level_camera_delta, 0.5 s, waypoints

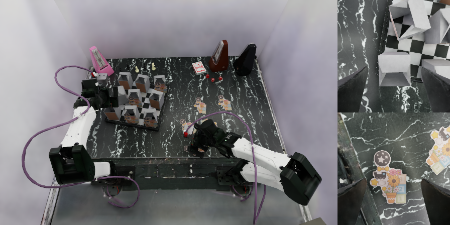R 100 904 313, -62 74 25, 31 -6 95, 88. L -337 797 510, -1 71 70, 100 3 -1, 86. Camera 956, -3 88 48, 100 3 0

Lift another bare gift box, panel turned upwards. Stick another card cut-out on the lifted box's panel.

R504526493490499490501 L499546503485499498500
